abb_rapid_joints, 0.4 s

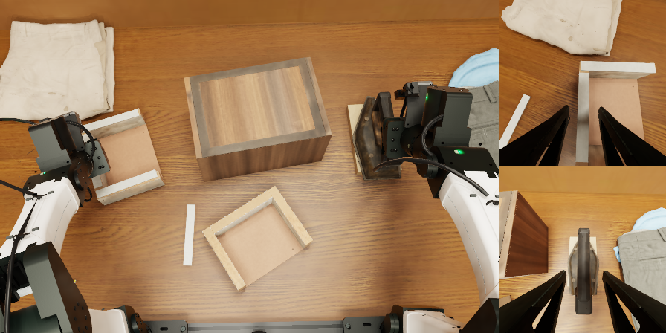R joints -4 81 56 -26 -3 -4, 377 -265 167, 63 1 -78, 3 -100 1, 54. L joints 18 91 48 -12 0 -1, 368 367 80, 55 17 -81, 32 -95 1, 42. Camera 27 23 907, 35 0 -94, -2 -100 -1
T_ROB_R: MoveAbsJ [-3.8,81.2,56.1,-26.4,-2.9,-4.2], vmax, fine, tool0;
T_ROB_R: g_MoveTo 53.7;
T_ROB_L: MoveAbsJ [17.5,90.9,48.1,-11.5,-0.5,-1.2], vmax, fine, tool0;
T_ROB_L: g_MoveTo 42.3;

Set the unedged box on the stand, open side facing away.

T_ROB_R: g_MoveTo 54.5;
T_ROB_L: MoveAbsJ [13.8,73.1,41.6,-21.3,7.1,13.1], vmax, fine, tool0;
